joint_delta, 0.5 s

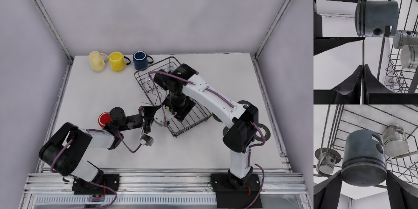R joints 46 110 112 -92 1 -96, 274 -71 196, 0 0 -100, 61 80 0, 58. L joints -32 87 21 65 46 87, 268 21 187, 20 -98 -1, -6 -1 -100, 2. Camera -156 7 954, 51 3 -86, 0 -100 -3

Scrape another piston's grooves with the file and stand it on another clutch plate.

R518500498502500533459 L485496501491499494498
